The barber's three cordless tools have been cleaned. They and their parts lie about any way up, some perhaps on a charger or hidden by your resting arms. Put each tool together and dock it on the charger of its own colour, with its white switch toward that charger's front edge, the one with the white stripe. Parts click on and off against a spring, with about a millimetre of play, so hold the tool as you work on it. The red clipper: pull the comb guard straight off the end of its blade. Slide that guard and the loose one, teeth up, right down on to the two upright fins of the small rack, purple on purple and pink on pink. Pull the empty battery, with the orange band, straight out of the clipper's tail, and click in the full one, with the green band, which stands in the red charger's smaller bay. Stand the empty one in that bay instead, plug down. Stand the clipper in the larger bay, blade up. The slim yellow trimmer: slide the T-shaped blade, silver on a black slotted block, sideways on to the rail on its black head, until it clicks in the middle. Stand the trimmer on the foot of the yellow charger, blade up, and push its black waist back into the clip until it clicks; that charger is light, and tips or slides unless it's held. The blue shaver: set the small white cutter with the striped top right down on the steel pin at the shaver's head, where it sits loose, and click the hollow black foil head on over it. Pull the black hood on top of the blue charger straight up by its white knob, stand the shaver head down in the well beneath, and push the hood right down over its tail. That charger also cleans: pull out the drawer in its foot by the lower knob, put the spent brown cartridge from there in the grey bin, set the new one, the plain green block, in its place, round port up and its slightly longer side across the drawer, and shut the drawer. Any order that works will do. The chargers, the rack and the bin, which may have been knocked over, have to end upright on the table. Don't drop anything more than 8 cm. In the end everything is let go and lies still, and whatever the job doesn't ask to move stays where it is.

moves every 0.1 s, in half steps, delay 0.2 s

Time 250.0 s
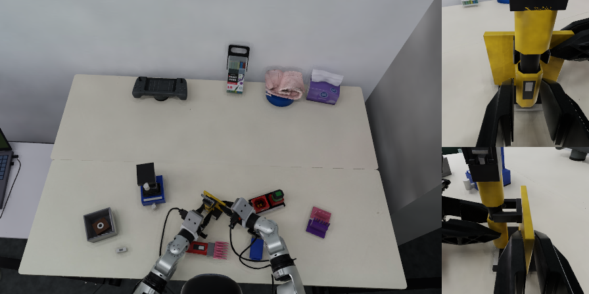C562 R504759338420527554556500583008e552739269 L495763335555525580582498443022e450746259

R498502496 L506500510
R498502496 L509500514
L507500512
L504500506
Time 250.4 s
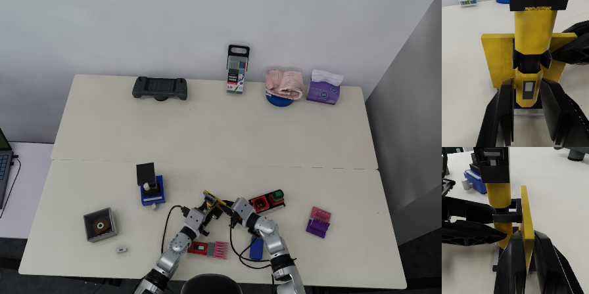C562 R504759338420527554556499583008e552739269 L497763337555525579582498443022e451746260

L500502500
hold
hold
hold
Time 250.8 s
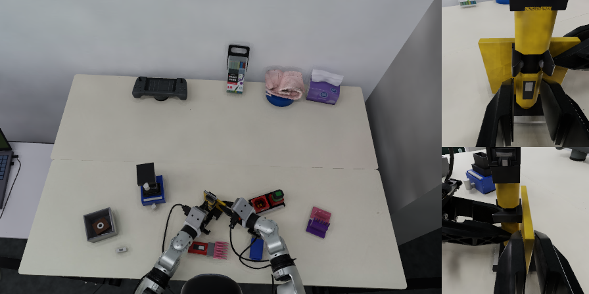C562 R504759338420527554556500583008e552739269 L497763337555525579582498443022e452745261

hold
L500504500
L500504500
L500504500
L500504500
L500504500498500500516
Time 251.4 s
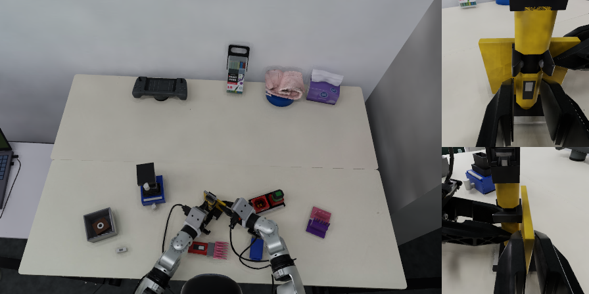C562 R504759338420527554556499583008e552739269 L497763338556524580582498443022e452745261

L500504500498500500516
L500504498500500500513
hold
L500496500
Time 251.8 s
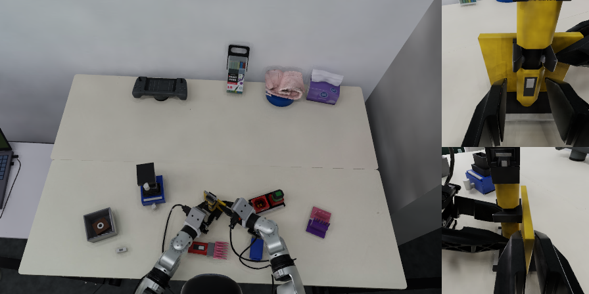C562 R504759338420527554556499583008e552739269 L497764337555526579582498443035e452745261

hold
hold
R500500500500500500514
R500500500500500500514
R500500500500500500511
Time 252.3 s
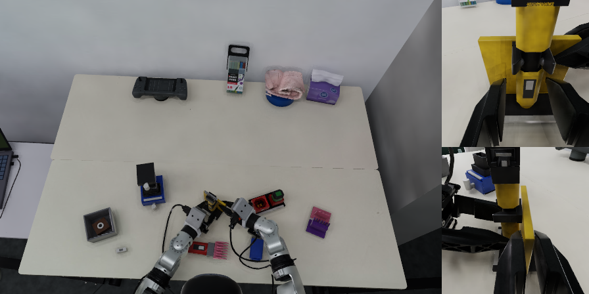C562 R504759338420527554556500583010e552739269 L497763338555524580582498443036e452746261

hold
hold
hold
hold
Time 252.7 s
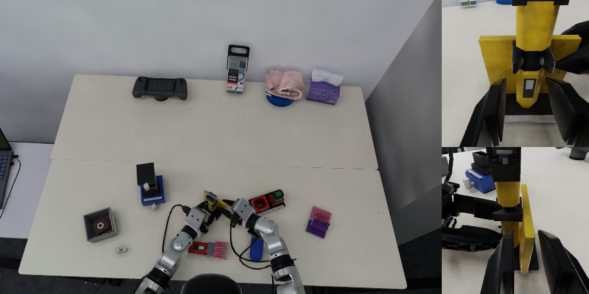C562 R504759338420527554556500583021e552739268 L497763337555524580582498443036e451746261

R514492491 L491494488
R529488481 L483488475
R535484476 L482484469
R529478479 L485480473
R515484487 L467468480508490496500
R506488494 L447454487516480493500
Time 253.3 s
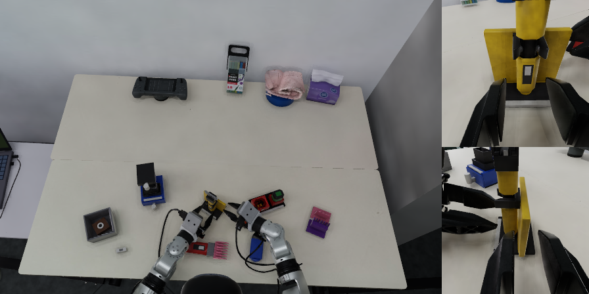C562 R509758335421528554556499583021e555739265 L494763333555525579582499443036e448746257

R500492498 L428440496526468491500
R502496498 L416430506533460488500
R502496500 L410432508536454490500
R502496500 L408434510538452492500
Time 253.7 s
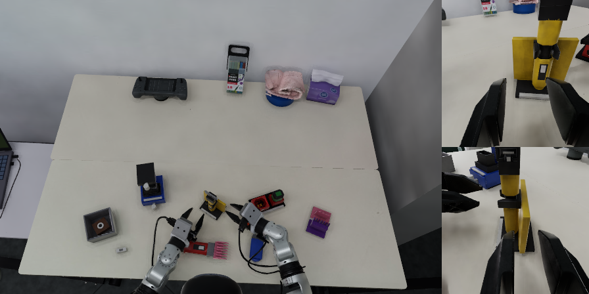C562 R510757334420527554556499583021e557739264 L484757330545517588589500454036e445746250

L408440506536452492493
L404444505534452494493
L402452505532450494495
L400454507530450497500
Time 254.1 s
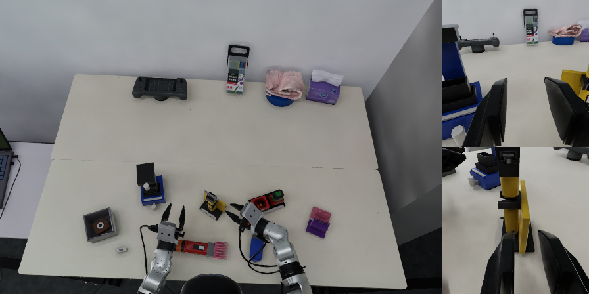C562 R510757334420527554556499583021e557739264 L469746332518495598598502482032e447746245

L414462512524458499500
L429464517520468501500
L459480512510482500500
L482492505504492500500
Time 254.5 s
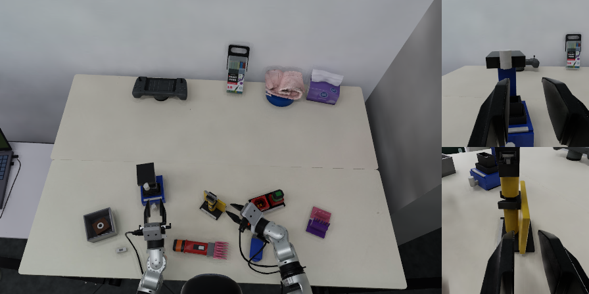C562 R510757334420527554556499583021e557739264 L453739334491479597600500509029e449747245

L496498500
hold
hold
L497498512
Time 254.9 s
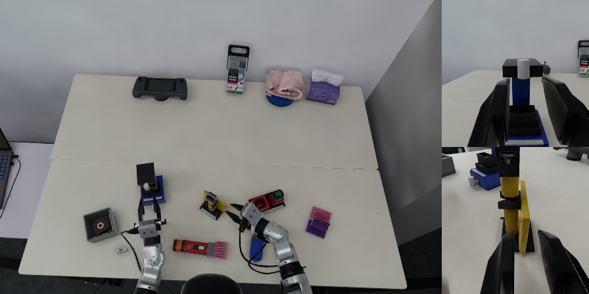C562 R510757334420527554556499583021e557739264 L450737335486476596599500515029e449747248

L495496524502498502500
L497498520
L495500516
L497498516
L497494518
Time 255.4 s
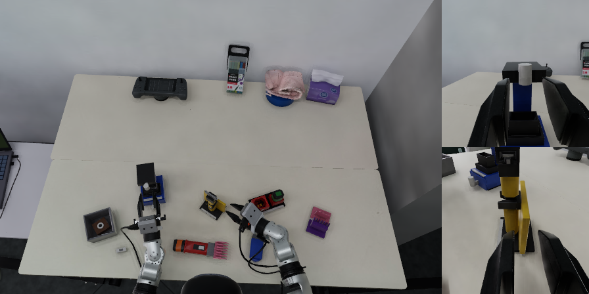C562 R510757334420527554556499583021e557739264 L449737338484475596599500516029e450747251

L497498514
L497498512
L497498514
L497496516
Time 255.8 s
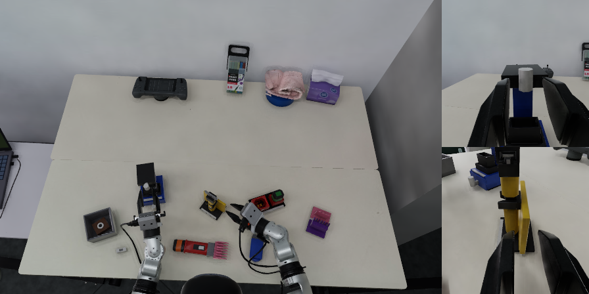C562 R510757334420527554556499583021e557739264 L449736340484474595599501516029e450747253

L497498514
L496500508
L498500504
L500498502500500500471
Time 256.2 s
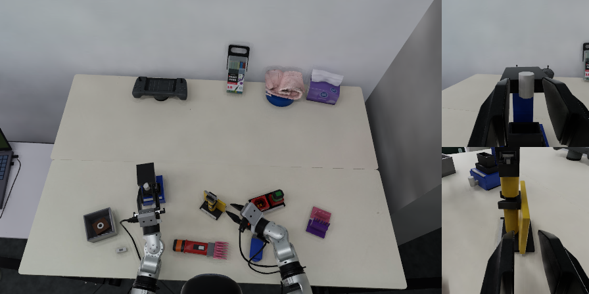C562 R510757334420527554556499583021e557739264 L448735342484474595599501516029e450747255

L500498502500500500471
L500498502500500500486
L500498502500500500488
L500498502500500500488
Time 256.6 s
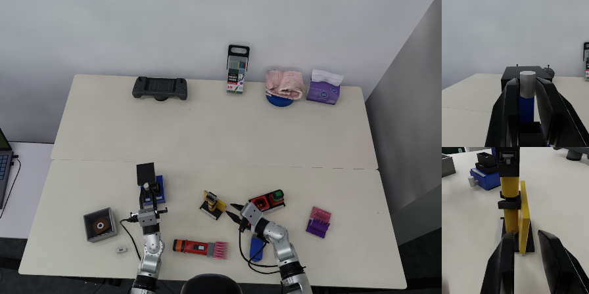C562 R510757334420527554556499583021e557739264 L448736343484475595599501516014e450746255

L500498500500500500488
hold
hold
hold
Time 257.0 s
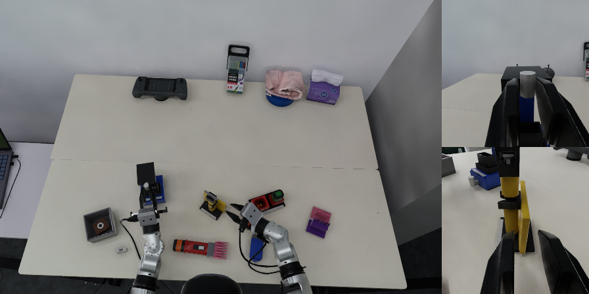C562 R510757334420527554556499583021e557739264 L448736343484475596599501516014e450746255

hold
L500484500
L500470500
L500460498
L500456498
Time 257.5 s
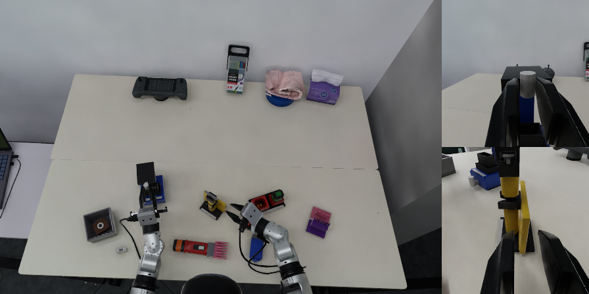C562 R510757334420527554556499583021e557739264 L448734343484475596599501516014e449746255

L500462498
L500468500
L500482500
L500492500
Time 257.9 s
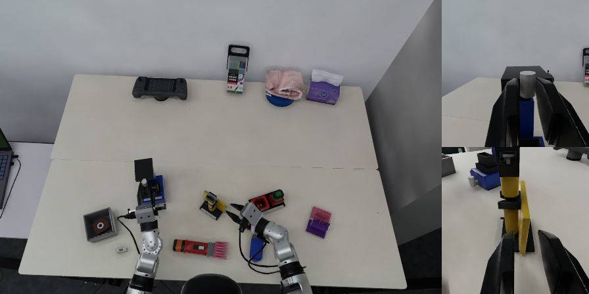C562 R510757334420527554556499583021e557739264 L448727343484475596599501516014e448746256

hold
hold
hold
L500498500500500500516
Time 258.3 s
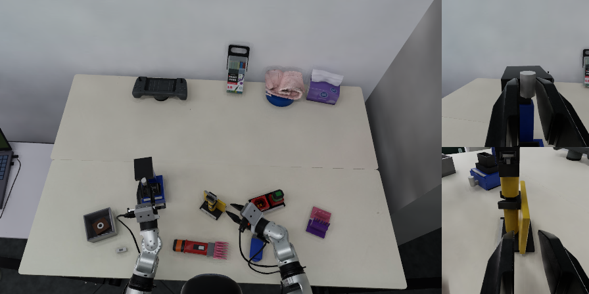C562 R510757334420527554556499583021e557739264 L448726343484475596599501516014e447745256

L500498500500500500516
L500498500500500500512
hold
hold
hold
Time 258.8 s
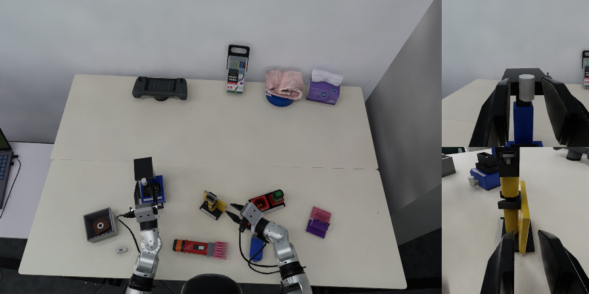C562 R510757334420527554556499583021e557739264 L448725343484475596599501516028e447745254

hold
L505510474
L509518445
L503512448483506513500
L498496468469512524500
L491496482455516530500
L487506483449516529500
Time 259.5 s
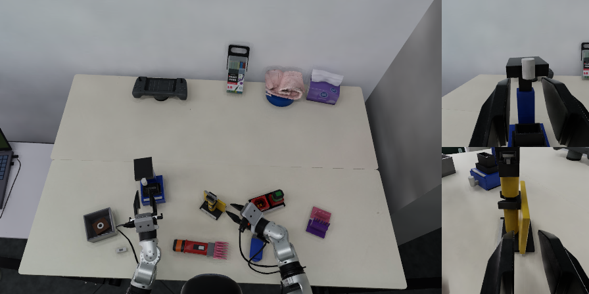C562 R510757334420527554556499583021e557739264 L448728336487480597599507515028e444745249

L485516481447516529500
L483522481445514529500
L481524481447514531500
L479522481447512531500
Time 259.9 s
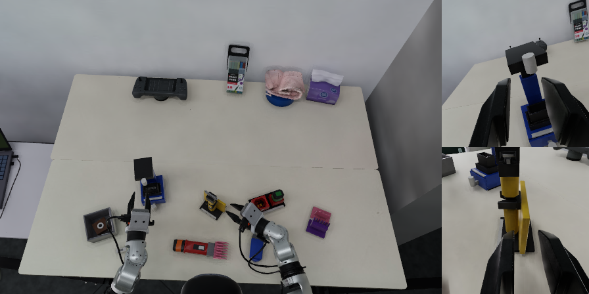C562 R510757334420527554556499583021e557739264 L446727333499507600596528499028e433737249

L477524479447512531500
L477526479447512531500
L475530477445512531500
L473530477447510531500
